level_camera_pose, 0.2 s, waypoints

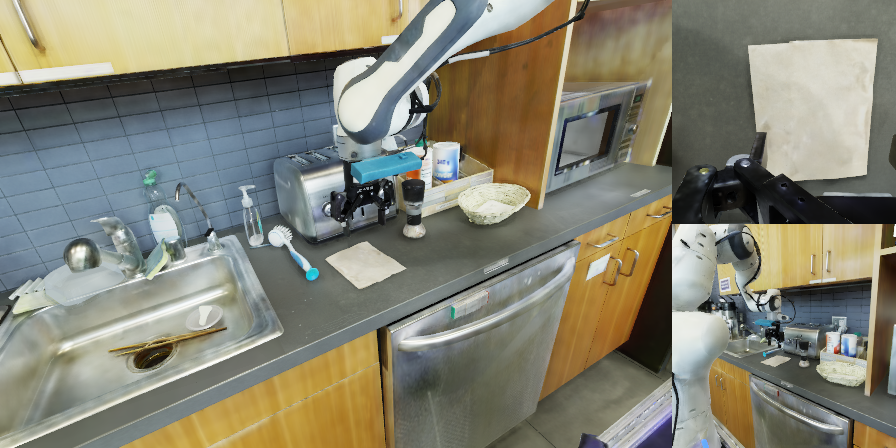R 28 342 667, -2 100 -3, -89 -3 -45, 87. Camera 439, -5 43 90, 99 11 0
R507586417498600497411497455087

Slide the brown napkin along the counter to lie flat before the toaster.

R510585417501600500410500457087
